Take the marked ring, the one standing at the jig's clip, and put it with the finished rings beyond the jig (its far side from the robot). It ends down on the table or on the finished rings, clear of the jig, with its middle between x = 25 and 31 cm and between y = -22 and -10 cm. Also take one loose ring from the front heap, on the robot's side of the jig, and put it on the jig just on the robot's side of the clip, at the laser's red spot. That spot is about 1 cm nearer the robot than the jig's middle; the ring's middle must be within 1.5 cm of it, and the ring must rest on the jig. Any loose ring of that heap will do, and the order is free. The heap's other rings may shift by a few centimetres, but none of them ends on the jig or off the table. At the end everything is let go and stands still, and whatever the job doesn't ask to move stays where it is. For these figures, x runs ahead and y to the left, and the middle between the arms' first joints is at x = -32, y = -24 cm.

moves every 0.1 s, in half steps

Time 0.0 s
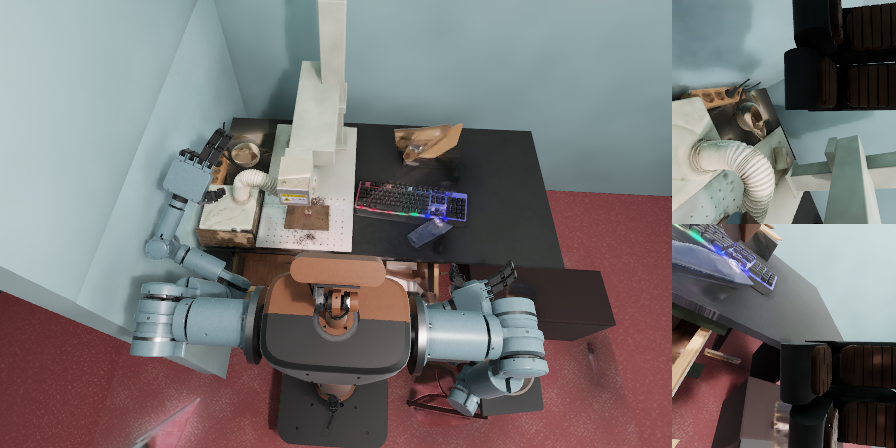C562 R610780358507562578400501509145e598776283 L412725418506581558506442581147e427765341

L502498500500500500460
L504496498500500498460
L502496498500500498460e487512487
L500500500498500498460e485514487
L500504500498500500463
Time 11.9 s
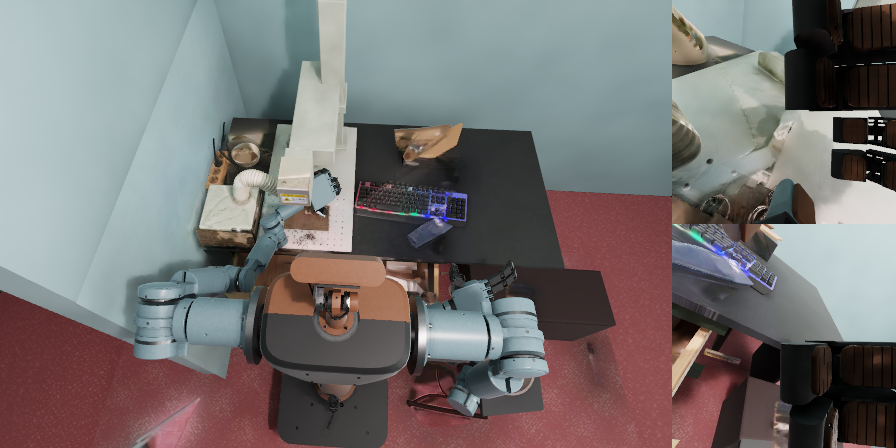C562 R610780358507562578400501508145e598776283 L487800449459573555561477576032e432759343

L503496476495502484500e503516478
L500494462491500478500e502526464
L497494450487502479500e501530454
L491496440485502479500e503530446
L482500431483502479500e505530440
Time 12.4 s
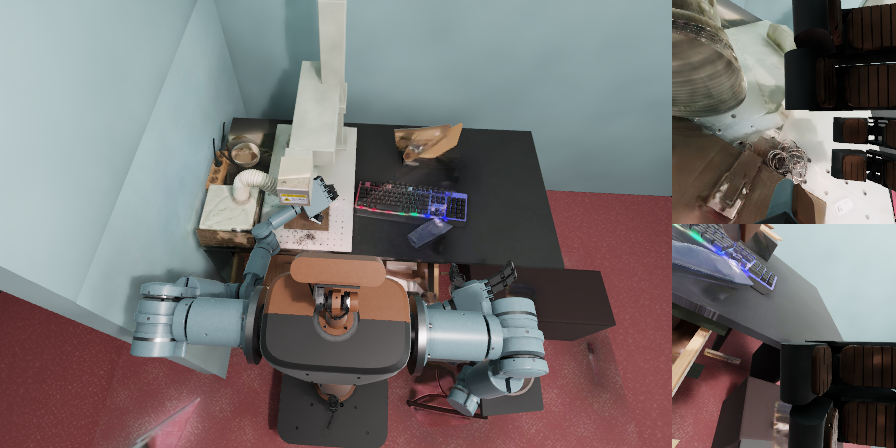C562 R610780358507562578400501508145e598776283 L486798436477586546558474578033e432765332

L478504423483502481500e504528434
L471506418481502485500e502526432
L469510414479502487500e502522434
L469512416479500491500e502516436
L469512422480500495500e503512444
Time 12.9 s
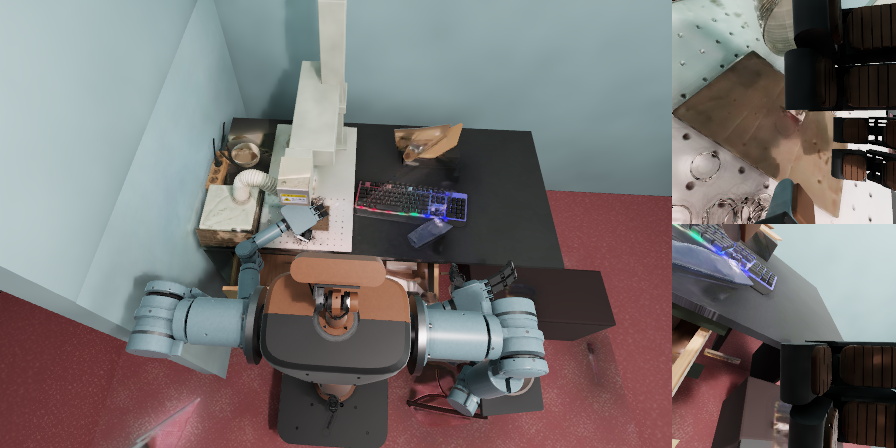C562 R610780358507562578400501508145e598776283 L478800413490596528556483581033e433771316

L474512433482502497500e501508454
L481510451486500499500e500504468
L488506473492500500500e501502480
L495502490e500500494
hold
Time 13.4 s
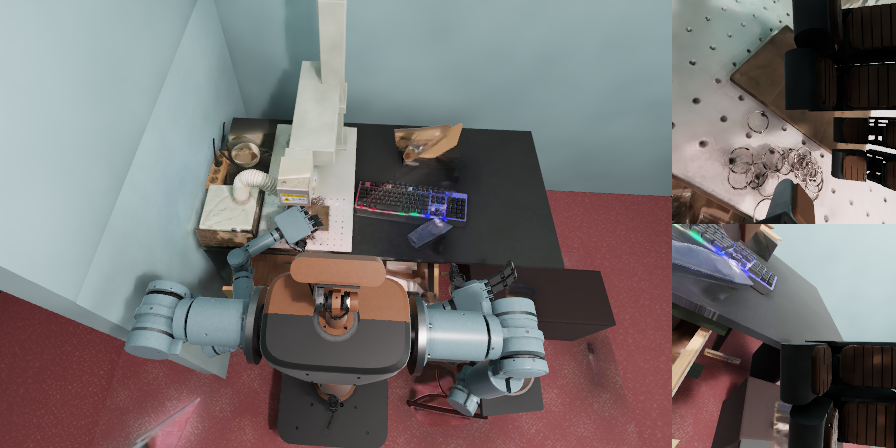C562 R610780358507562578400501508145e598776283 L475801404491598519557490582033e433772309

hold
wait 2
L510506501
L518514505
L514510505
L510508503
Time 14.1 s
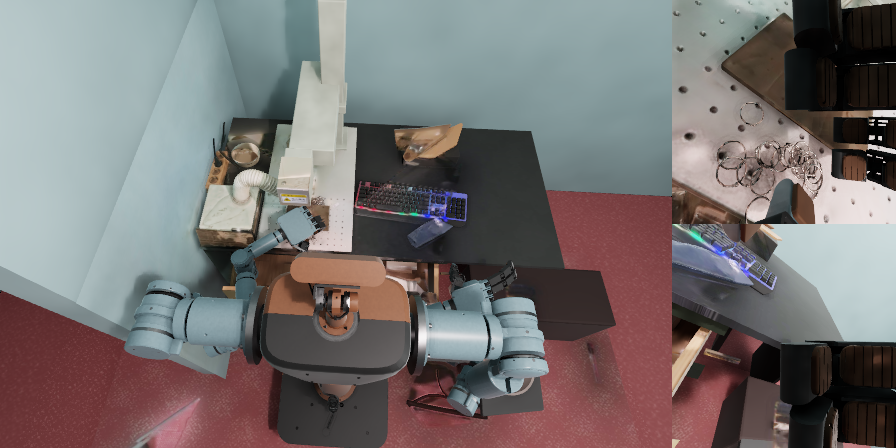C562 R610780358507562578400501508145e598776283 L477804404491598518557490582033e434772310

L510512503
L506516502
L502516500
L502510500e488506497
L500504500500500500492e486506497
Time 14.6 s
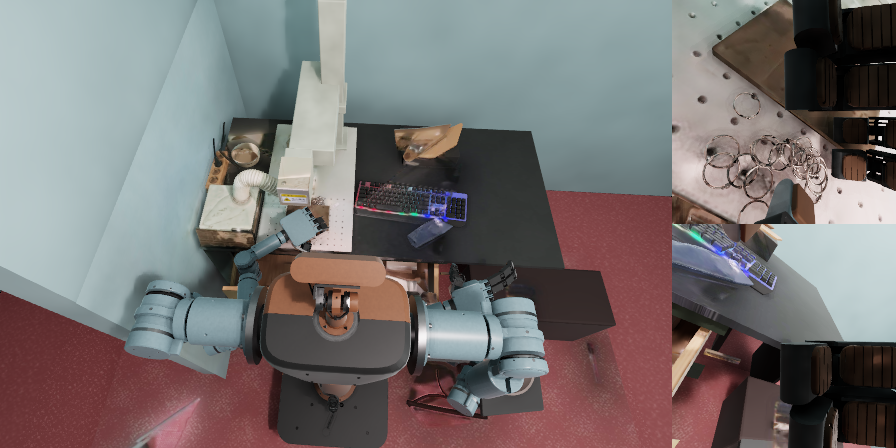C562 R610780358507562578400501508145e598776283 L479807405491598518557490582032e434772310

L500506500502500500492
L500504500500500500485
L500502498498500500489
hold
hold
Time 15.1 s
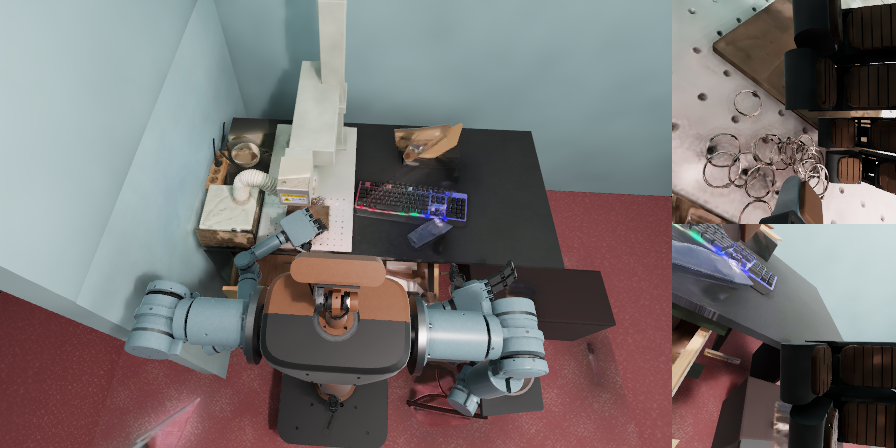C562 R610780358507562578400501508145e598776283 L479808405491598518557490582016e433772310

L500494500
L500488500
L500470502
L500454502
L500472502
